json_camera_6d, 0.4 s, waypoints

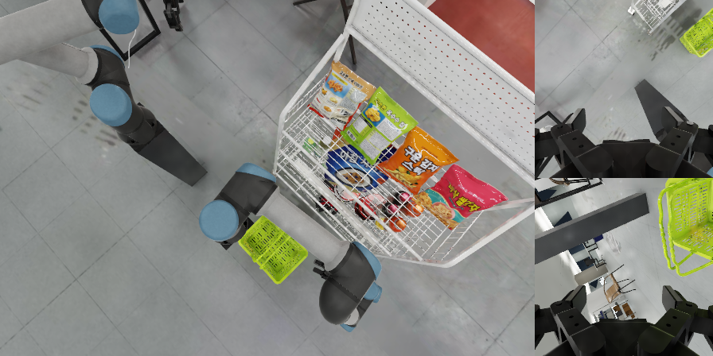R 223 411 1469, -88 -33 35, 7 62 78, 85. L -255 -475 912, 1 16 99, 3 99 -16, 85. Camera 2031, 0 -17 -99
{"right": {"position": [0.223, 0.411, 1.469], "rotation": [0.477, -0.707, 0.522, 0.072, 0.624, 0.778], "gripper": 0.085}, "left": {"position": [-0.255, -0.475, 0.912], "rotation": [1.000, -0.029, -0.003, 0.029, 0.987, -0.157], "gripper": 0.085}}

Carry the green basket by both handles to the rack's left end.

{"right": {"position": [0.130, 0.395, 1.634], "rotation": [0.390, -0.869, 0.305, 0.161, 0.390, 0.907], "gripper": 0.085}, "left": {"position": [-0.255, -0.475, 0.912], "rotation": [1.000, -0.029, -0.002, 0.029, 0.987, -0.157], "gripper": 0.085}}
